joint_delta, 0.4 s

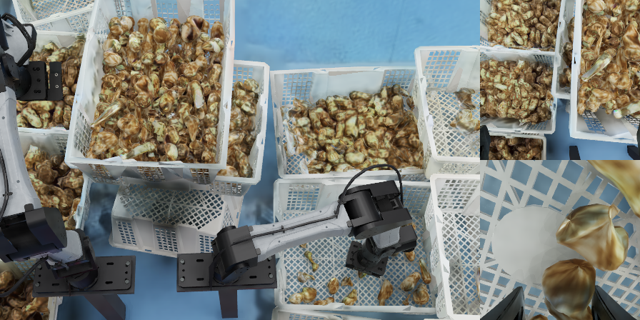R joints -75 180 99 -11 0 -54, 95 -511 36, -2 3 -100, -37 -93 -2, 46. L joints 13 77 99 -83 6 11, 276 197 702, 49 1 -87, 1 -100 -1, 98. Camera -352 -164 1627, 44 -2 -90, -4 -100 0

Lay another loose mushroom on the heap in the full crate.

R501510521498502501490
